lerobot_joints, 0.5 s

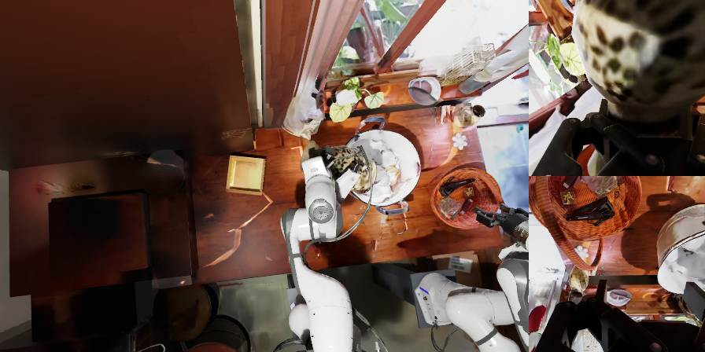R joints -3 -63 -8 -161 -2 126 -8, 346 -333 225, 47 3 -88, 1 100 4, 89. L joints -29 -17 24 -136 -6 155 -57, 588 222 214, 55 -20 -81, -66 48 -57, 81. Camera 398 443 1401, 13 -2 -99, -12 -99 0
{"right_j1.pos": -3.4, "right_j2.pos": -63.3, "right_j3.pos": -8.1, "right_j4.pos": -161.2, "right_j5.pos": -1.8, "right_j6.pos": 125.9, "right_j7.pos": -8.3, "right_grip.pos": 100, "left_j1.pos": -28.9, "left_j2.pos": -17.2, "left_j3.pos": 24.2, "left_j4.pos": -136.2, "left_j5.pos": -6.2, "left_j6.pos": 155.0, "left_j7.pos": -56.9, "left_grip.pos": 91}

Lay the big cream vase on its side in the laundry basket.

{"right_j1.pos": -3.4, "right_j2.pos": -63.3, "right_j3.pos": -8.1, "right_j4.pos": -161.2, "right_j5.pos": -1.8, "right_j6.pos": 125.9, "right_j7.pos": -8.3, "right_grip.pos": 100, "left_j1.pos": -29.3, "left_j2.pos": -17.8, "left_j3.pos": 17.7, "left_j4.pos": -139.0, "left_j5.pos": -11.4, "left_j6.pos": 159.6, "left_j7.pos": -69.9, "left_grip.pos": 47}
